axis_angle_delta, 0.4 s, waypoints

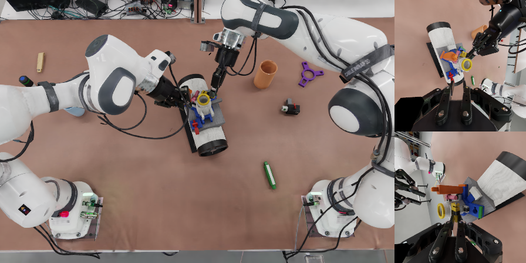R 365 -48 251, -67 32 -67, 61 -30 -74, 11. L 281 55 316, 0 -53 -85, 1 -85 53, 25. Camera -87 14 1038, 35 0 -94, -1 -100 0

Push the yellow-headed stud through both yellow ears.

right position: 0.1 0.2 -0.1; rotation: 0.14 -0.59 -0.79 0.9; gripper: 2.5
left position: 0.0 0.0 0.0; gripper: 2.5
